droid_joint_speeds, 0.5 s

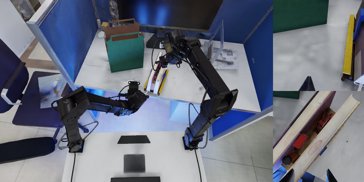R joints 16 94 99 -68 1 2, 373 -185 219, 39 13 -91, 28 -96 -1, 39. L joints -63 105 50 19 -52 -29, 306 -11 79, 91 -10 -41, -11 -99 0, 0. Camera -164 0 858, 50 -2 -86, -3 -100 1

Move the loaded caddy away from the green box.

[-0.51, 0.05, -0.11, 0.12, -1.01, -1.43, 0.54, 1.26, -0.39, -0.32, 0.24, 1.81, 0.79, 1.00]
